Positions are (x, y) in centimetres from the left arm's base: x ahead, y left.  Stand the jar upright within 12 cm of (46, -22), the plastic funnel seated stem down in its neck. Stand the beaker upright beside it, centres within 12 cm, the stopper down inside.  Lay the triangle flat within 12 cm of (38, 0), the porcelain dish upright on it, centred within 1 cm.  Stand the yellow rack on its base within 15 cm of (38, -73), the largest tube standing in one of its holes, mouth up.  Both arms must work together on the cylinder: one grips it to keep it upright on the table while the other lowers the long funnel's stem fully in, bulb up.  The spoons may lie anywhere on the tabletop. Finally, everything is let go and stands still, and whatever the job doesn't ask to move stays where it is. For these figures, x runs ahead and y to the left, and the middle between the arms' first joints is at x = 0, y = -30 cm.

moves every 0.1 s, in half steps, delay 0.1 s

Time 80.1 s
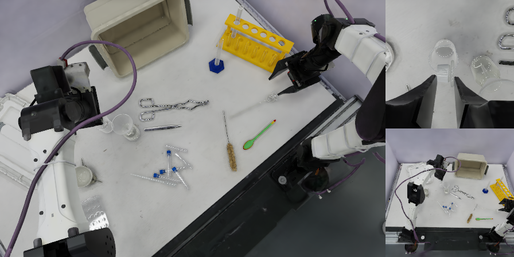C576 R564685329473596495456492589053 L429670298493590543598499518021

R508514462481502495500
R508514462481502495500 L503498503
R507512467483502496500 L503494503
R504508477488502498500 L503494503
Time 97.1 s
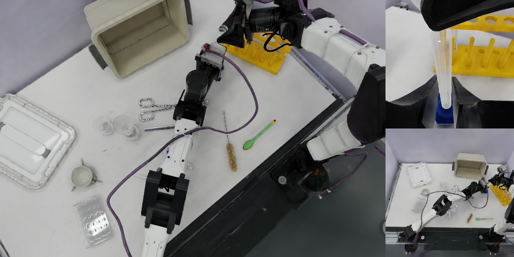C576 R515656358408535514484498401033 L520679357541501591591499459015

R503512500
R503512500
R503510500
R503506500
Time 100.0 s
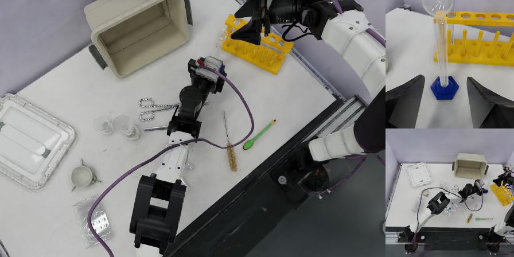C576 R526644358408535517483502401061 L515676342541500591591499459054

R503486484493496499500 L484534479493500502500
R500482490 L488524490
R498478496 L488506498
R498474499 L488502498
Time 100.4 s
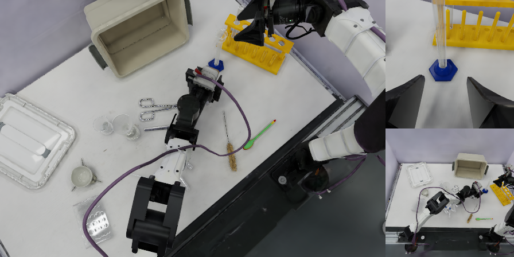C576 R526645356408537515484498401061 L514680340541503591591499459054

R498478499 L488502498
R498488499 L488502498
R500496497 L490502500
L492498501
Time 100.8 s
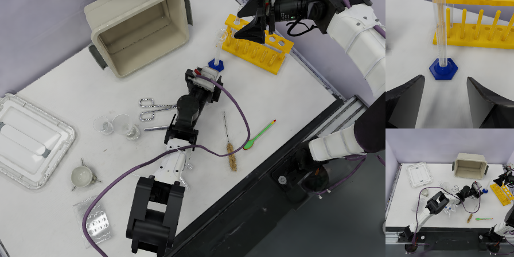C576 R526642356408536514485499401061 L514681339541503591591499459054

L497496500
hold
hold
hold
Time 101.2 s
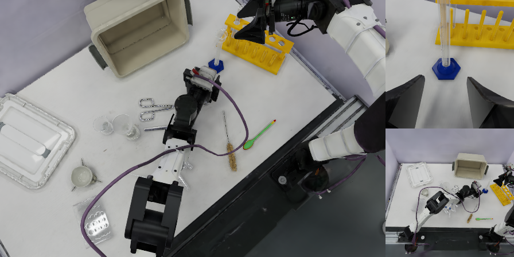C576 R526642355408536514485498401061 L512680340541503591591499459054

L503504500
L501504498
hold
hold
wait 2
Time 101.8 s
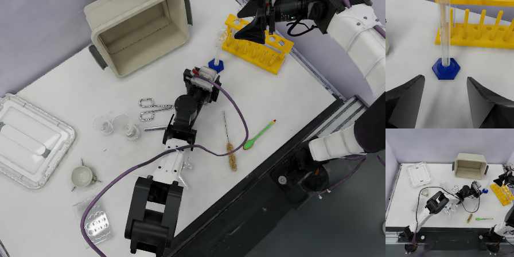C576 R526642355408536514485498401061 L512680340541503591591499459054

hold
hold
hold
hold
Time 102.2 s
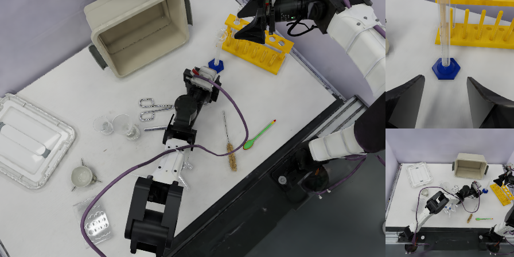C576 R526642355408536514485498401061 L512680340541503591591499459054

hold
hold
hold
hold
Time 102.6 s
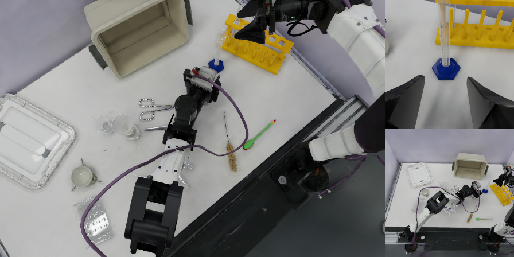C576 R526642355407535514485499401061 L512680340541503591591499459054

hold
hold
hold
hold
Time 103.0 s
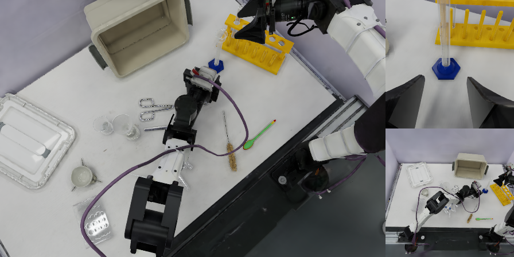C576 R526642355407535514485499401061 L512680340541503591591499459054

done
